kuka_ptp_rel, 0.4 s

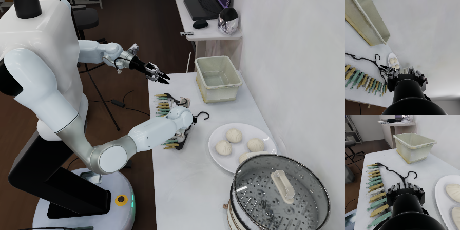R joints -27 72 -22 70 14 -30 -34, 548 87 35, 29 67 -69, 92 -39 0, 33. L joints 91 -60 -31 -126 -98 20 -10, 437 129 254, 82 -53 -24, 2 -39 92, 43. Camera 357 -862 974, 8 72 -69, 99 -11 0

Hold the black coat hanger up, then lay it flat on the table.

R: PTP_REL {A1 0.04, A2 -0.09, A3 -0.14, A4 -0.20, A5 0.14, A6 0.25, A7 0.01}
R: GRIP(32.1)
L: PTP_REL {A1 0.01, A2 0.32, A3 0.12, A4 0.00, A5 -0.13, A6 -0.24, A7 0.03}
L: GRIP(42.1)
